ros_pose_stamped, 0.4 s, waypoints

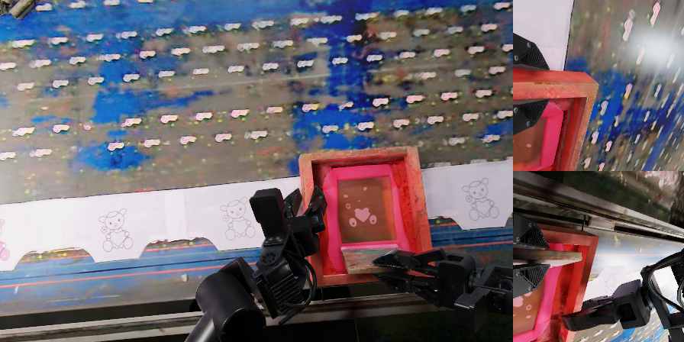R 186 -196 76, 25 76 -60, 94 -3 35, 18. L 342 -80 35, 62 -34 -70, -2 -91 42, 34. Camera 218 37 994, 19 -2 -98, -11 -99 0
right_pose: {position: {x: 0.1863, y: -0.1961, z: 0.0757}, orientation: {x: -0.588, y: -0.673, z: -0.414, w: 0.174}}
right_gripper: {position: 0.0178}
left_pose: {position: {x: 0.3416, y: -0.0800, z: 0.0349}, orientation: {x: 0.921, y: 0.061, z: 0.324, w: 0.207}}
left_gripper: {position: 0.0336}

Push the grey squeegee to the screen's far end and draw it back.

right_pose: {position: {x: 0.1848, y: -0.1964, z: 0.0818}, orientation: {x: -0.575, y: -0.682, z: -0.425, w: 0.154}}
right_gripper: {position: 0.0444}
left_pose: {position: {x: 0.3404, y: -0.0793, z: 0.0329}, orientation: {x: 0.922, y: 0.061, z: 0.322, w: 0.205}}
left_gripper: {position: 0.0268}
